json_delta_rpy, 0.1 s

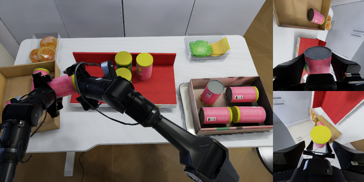R 321 198 288, 44 69 -57, -57 -28 -77, 89. L 335 282 237, 73 3 -69, 65 29 70, 68. Camera -7 1 846, 48 1 -88, 1 -100 0

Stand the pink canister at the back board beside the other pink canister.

{"right": {"position": {"x": 2.5, "y": 3.7, "z": -4.2}, "rotation": {"roll": 0.1, "pitch": -0.4, "yaw": -0.4}}, "left": {"position": {"x": 0.0, "y": -0.5, "z": 0.3}, "rotation": {"roll": 0.0, "pitch": 0.1, "yaw": -0.3}, "grip": 0.63}}
